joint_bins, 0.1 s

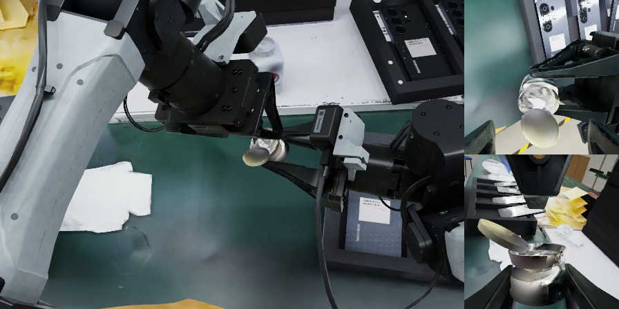R joints 16 88 36 43 -57 -20, 318 9 207, 29 95 -8, 94 -26 22, 37. L joints -20 102 111 -86 25 -5, 316 42 263, 6 -47 -88, -32 -85 42, 67. Camera 0 17 764, 49 7 -87, 2 -100 -7

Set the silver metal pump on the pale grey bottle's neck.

128 128 128 128 128 128 79 126 124 117 139 128 124 172
